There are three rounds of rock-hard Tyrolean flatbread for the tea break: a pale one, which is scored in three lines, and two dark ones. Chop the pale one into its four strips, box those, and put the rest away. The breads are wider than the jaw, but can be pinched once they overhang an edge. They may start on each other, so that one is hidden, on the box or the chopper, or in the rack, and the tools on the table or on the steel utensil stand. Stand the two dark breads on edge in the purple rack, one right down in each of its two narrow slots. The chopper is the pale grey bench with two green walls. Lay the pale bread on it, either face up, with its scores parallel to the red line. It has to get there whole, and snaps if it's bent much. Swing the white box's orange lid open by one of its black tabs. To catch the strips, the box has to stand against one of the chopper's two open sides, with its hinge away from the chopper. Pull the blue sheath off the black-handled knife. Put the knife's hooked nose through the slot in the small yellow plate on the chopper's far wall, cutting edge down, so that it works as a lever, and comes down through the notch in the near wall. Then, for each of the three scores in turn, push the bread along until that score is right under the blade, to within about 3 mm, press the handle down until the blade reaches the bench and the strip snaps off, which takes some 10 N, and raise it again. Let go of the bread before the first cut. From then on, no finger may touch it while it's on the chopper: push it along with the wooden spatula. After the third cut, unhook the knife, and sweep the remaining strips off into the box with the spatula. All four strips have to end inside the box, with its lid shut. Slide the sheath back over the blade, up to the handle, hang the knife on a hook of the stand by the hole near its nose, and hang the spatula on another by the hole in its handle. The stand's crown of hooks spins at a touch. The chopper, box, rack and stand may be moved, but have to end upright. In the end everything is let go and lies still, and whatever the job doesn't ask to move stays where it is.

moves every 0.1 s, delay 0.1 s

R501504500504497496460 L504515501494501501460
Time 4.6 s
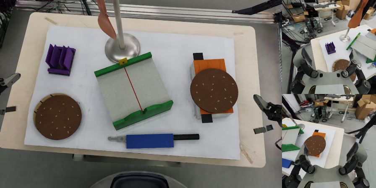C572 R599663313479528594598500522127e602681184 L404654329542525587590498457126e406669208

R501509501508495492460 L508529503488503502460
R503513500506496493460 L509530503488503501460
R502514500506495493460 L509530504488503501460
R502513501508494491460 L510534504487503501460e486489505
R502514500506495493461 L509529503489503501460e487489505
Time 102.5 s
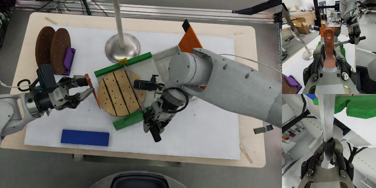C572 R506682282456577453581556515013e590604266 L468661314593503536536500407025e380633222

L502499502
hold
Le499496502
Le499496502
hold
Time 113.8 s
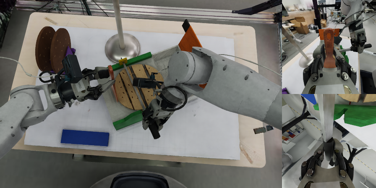C572 R505684285455577455581556517013e591610266 L483661320593504536536500407025e386641230

L505500504
L505500503
L506501504
L507501504
L507501504
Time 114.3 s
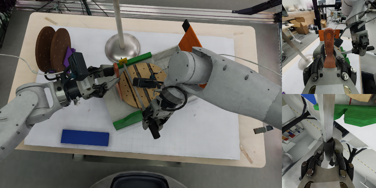C572 R505684285455577455581556517013e591610266 L487661322593504536536500407025e388643232

L506501504
L503501502
hold
hold
hold
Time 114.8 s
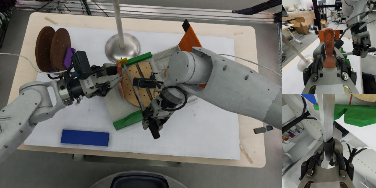C572 R505684285455577455581556517013e591610266 L488661323593504536536500407025e389644233

hold
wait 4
R500512499504500502490 L494500498
R500525498509500504490 L488500495
R501529496511500505490 L491500496
R501527495510500504490 L497499498
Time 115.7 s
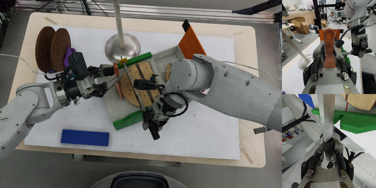C572 R506690285452580463579557522013e594612265 L486662322593504536536500407025e388643232

R500522496508500503490 L500498499
R500518497506500503490e510514496
R500516498506499503490e509514497
R499516499505500503490
R499509498503500502490
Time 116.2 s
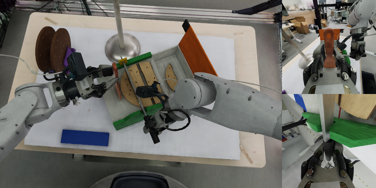C572 R506700285448582474576558531013e600617263 L485662322593504536536500407025e387642232

R500503498
R500501498
hold
R499487499494500497490
R499475499489500495490
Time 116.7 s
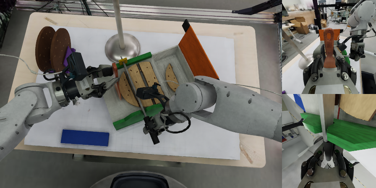C572 R506701285448581474575558531013e600618263 L485661322593504536536500407025e387642232

R498473503490500495490
R498484505495500498490
R498487504496500498490
R499486501494500497490
R498486502495501498490e494500502
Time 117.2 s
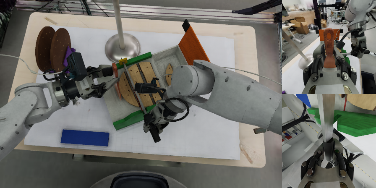C572 R506691284453579461579557522013e595615265 L485661322593504536536500407025e387642232

R498489502497501499490e496501501
R498491501497500499490
R499492501497500498490
R498491502497500499490
R498491501497500499490
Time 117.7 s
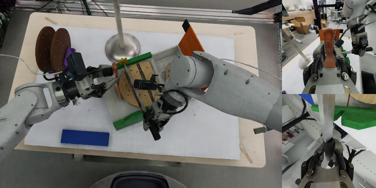C572 R506686284455578456580557518013e593614266 L485661322593504536536500407025e387642232

R498492501498501499490
R498495501
R499498501
hold
hold
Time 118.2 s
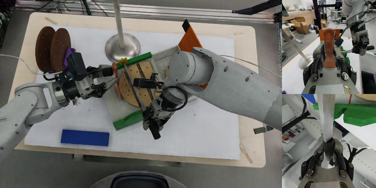C572 R506684285456577454581556516013e593613266 L485661322593504536536500407025e387642232

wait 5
R503498493
R506497485
R509495481
R510494481500498500490
R520490491501493500490
R530487501503489499490
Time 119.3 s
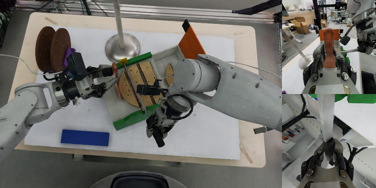C572 R510681278457577454581556518013e598610264 L485661322593504536536500407025e387642232

R531488507504491499490
R531489508504493500490
R534490506504493501490
R534491505504493501490
R534494501505497502490e522487483
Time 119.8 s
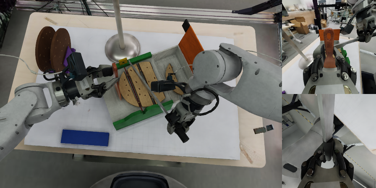C572 R526675281464581453577554535013e604605259 L485661322593504536536500407025e387642232

R535496499506500503490e528488477
R536497498506501503490
R535498497506502504490
R535499496507504505490
R534500495507504505490
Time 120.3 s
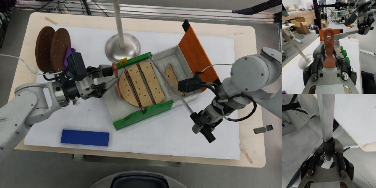C572 R543673281459583463574554540013e618603247 L485661322593504536536500407025e387642232

R534500492506504505490
R533501491506505506490
R530501491506505506490
R518501493504503503490e513503475
R513501492503502503490e510502478
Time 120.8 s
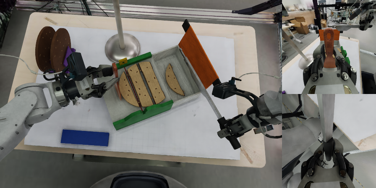C572 R560673278450583477573555540013e632608228 L485661322593504536536500407025e387642232

R513502490504502503490
R514503490503503503490
R509502491502502503490
R508502493502501502490
R506501494502501502490
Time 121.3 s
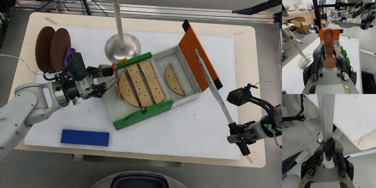C572 R566674275445582484572556540013e637612217 L485661322593504536536500407025e387642232

R505501494
R505502494501501502490
R505502494502501502490
R505501495
R502501496
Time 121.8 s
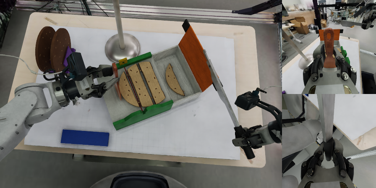C572 R569674273443581488572557540013e638615211 L485661322593504536536500407025e387642232

R500501497
R499501498
R499501498
R499501498
R499501498
R499501498
R499501498
R499501498
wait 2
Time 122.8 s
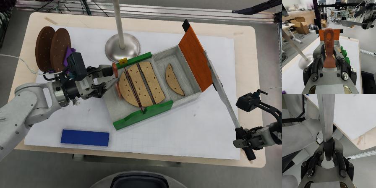C572 R569674272443581488572557541013e638616210 L485661322593504536536500407025e388643233

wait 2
L515501505
L531501511
L552500519
L563499526
L569497528
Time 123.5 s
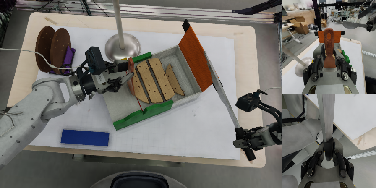C572 R569674272443581488572557541013e638616210 L500662327593505536536499407025e397649240

L569498528e557524536
L569499528e561518534
L568498529
L536493517
L506489503
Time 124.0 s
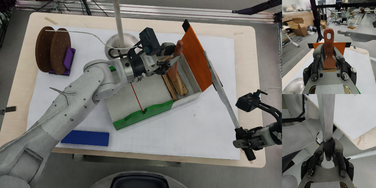C572 R569674272443581488572557541013e638616210 L533661340593504536536500407025e421658255

L479489495
L468488488
L464493486
L466495485
L473497488e481501483
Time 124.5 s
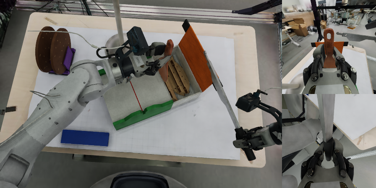C572 R569674272443581488572557541013e638616210 L522656336593504536536500407025e414657252

L480498492e487502486
L490499496
L496500499
hold
hold
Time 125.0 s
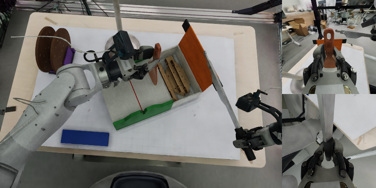C572 R569674272443581488572557541013e638616210 L515655333593504536536500407025e408656247

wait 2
L488495505500498499490
L475488511500496499490
L468485515500494499490
L479490510500496499490
L479491510500496499490
L473489513500495499490
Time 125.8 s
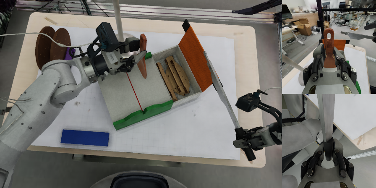C572 R569674272443581488572557541013e638616210 L505650338591502542542498409025e404654246

L467486516500493499490
L478490511500495499490
L479492511500494499490e497500495
L474491514500492499490e496500494
L468488518500490499490
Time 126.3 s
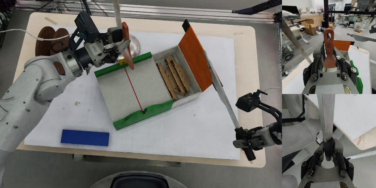C572 R569674272443581488572557541013e638616210 L492644344586501551551497414025e400652243

L478492512501493500490
L479493512501493500490
L474492516501490500490
L470489519501489501490
L479493513500492501490
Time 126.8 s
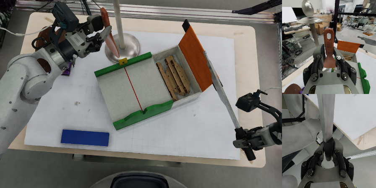C572 R569674272443581488572557541013e638616210 L479640353577500564564498423025e397650241

L484494512500494500490
L486493512501495500490
L486494513501495501490
L488495511501496501490
L490496509500496501490
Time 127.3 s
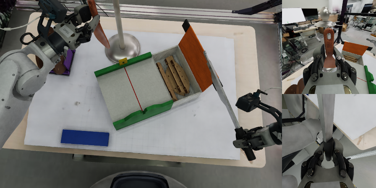C572 R569674272443581488572557541013e638616210 L471637358571500571571499429025e396649241

L492497508500496501490e503503502
L494496506e504503502
L494497506501498500490
L494498506
L494497506500498500490
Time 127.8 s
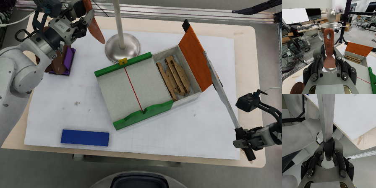C572 R569674272443581488572557541013e638616210 L468636362567501574574500433025e397649242

L496497504
L498499502
hold
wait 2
L505501500
L511502499
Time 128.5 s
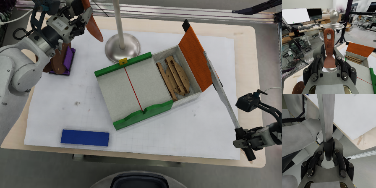C572 R569674272443581488572557541013e638616210 L467635363566501575575500434025e397649243

L516503497
L517503496500500500490
L513501500
L509501504
L506501507
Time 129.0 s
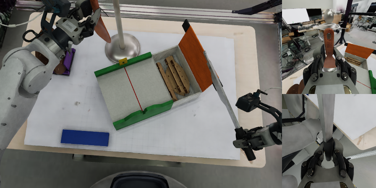C572 R569674272443581488572557541013e638616210 L473636362566500575575500434025e399651244

L506501507
L507501506
L506501506
L505501505
L505503505
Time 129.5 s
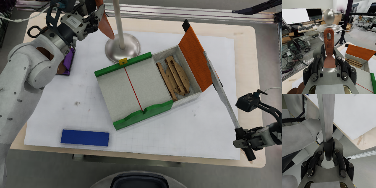C572 R569674272443581488572557541013e638616210 L475636366565500576576500435025e402651247

L505504505
L504503503
L502501501
hold
hold
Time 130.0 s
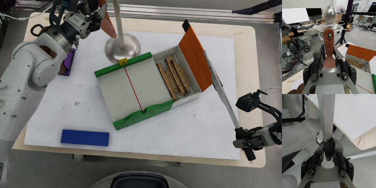C572 R569674272443581488572557541013e638616210 L476637367566501576576500434025e404651248

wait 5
L500500500500500500520
L500500500500500500520
L500500500500500500517
hold
hold
hold
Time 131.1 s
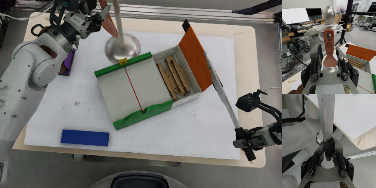C572 R569674272443581488572557541013e638616210 L477637367566501575575500434043e403651248

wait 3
L491501488
L482503476
L480504476500500501500
L486513477498504505527
L490521475497507507527
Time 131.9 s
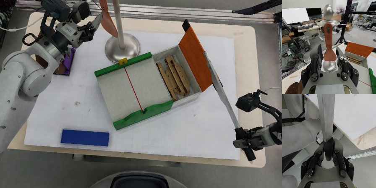C572 R569674272443581488572557541013e638616210 L471639359567502574574501433048e397650241

L489525475497507508517
L493517483498505505500
L493517483498505506500
L492521477497507507500
L489526475496507508500
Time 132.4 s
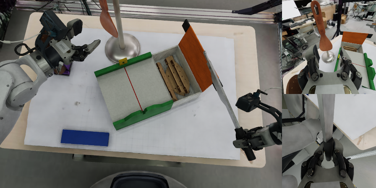C572 R569674272443581488572557541013e638616210 L467649348575513565565507424070e390646234

L493517483498505506500
L493517483498505506500e495496490
L492522477497507507500e493494488
L489526475497507508500
L492517483498505506500
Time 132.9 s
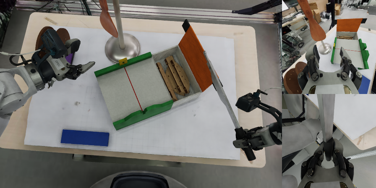C572 R569674272443581488572557541013e638616210 L463660337579526555554511417070e386641228

L493517483497505506500
L492522478497507507500
L490527474497508508500
L493519482498505506500
L493518483497505506500
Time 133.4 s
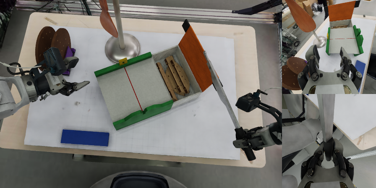C572 R569674272443581488572557541013e638616210 L459670327581537545543513411070e382636224

L493521477497507507500
L490526474497507508500
L493518482497505506500
L494518482497505506500e495486499
L492522478497507508500e495484499
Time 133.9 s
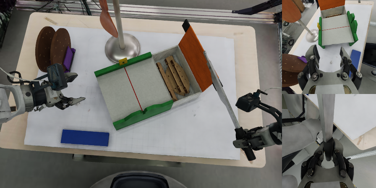C572 R569674272443581488572557541013e638616210 L456680317581548534532513406070e380632222

L490526473497508509500
L494517482498505505500
L494518482497505505500
L492522477497507507500
L490525473496508508500
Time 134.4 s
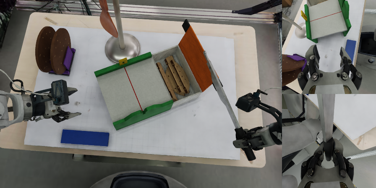C572 R569674272443581488572557541013e638616210 L452691306577559523518513403070e379628221

L493517482497505506500
L494517482498505505500e498490502
L492522477498507507500e498489502
L490524474496508508500
L494516482497505506500
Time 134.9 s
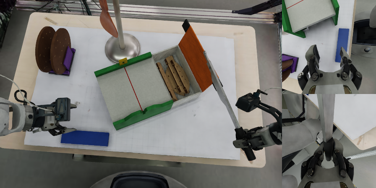C572 R569674272443581488572557541013e638616210 L447702295571569510505510401070e378624221

L495513487498504504500
L495513487499504504500
L496512487498504504500
L497510489499503503500
L498508491499502503500e499494503
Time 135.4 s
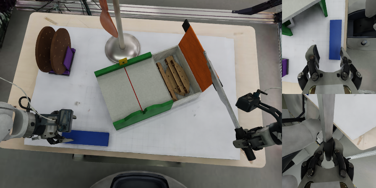C572 R569674272443581488572557541013e638616210 L444708288566575503496507400070e378624221

L498507492499502502500e499493504
L497505494499502502500
L497505495500501502500
L497505496500501502500
L498505495499502502500
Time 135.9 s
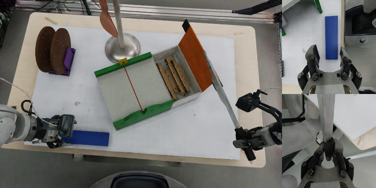C572 R569674272443581488572557541013e638616210 L443711285563577500493506400070e377623221

L498504496
L499502499
hold
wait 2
L499505500
L499510499
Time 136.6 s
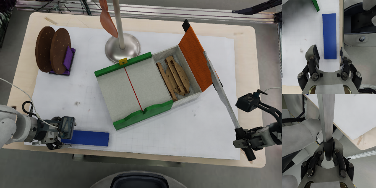C572 R569674272443581488572557541013e638616210 L443713284562578498491505400070e378623222

L499511499
L499509499
L499508500
L499507500
L500505500e500497503
